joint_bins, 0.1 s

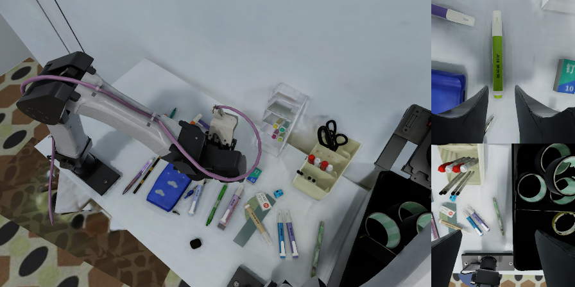R joints -10 86 111 -86 -5 -10, 281 -354 318, 49 -1 -87, 1 -100 1, 87. L joints -68 109 72 -36 -44 -73, 236 -15 58, 72 8 -69, 18 -98 9, 30. Camera -36 -187 717, 40 28 -87, 58 -82 0

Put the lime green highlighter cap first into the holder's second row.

128 128 128 128 128 128 255 128 130 129 128 128 128 89
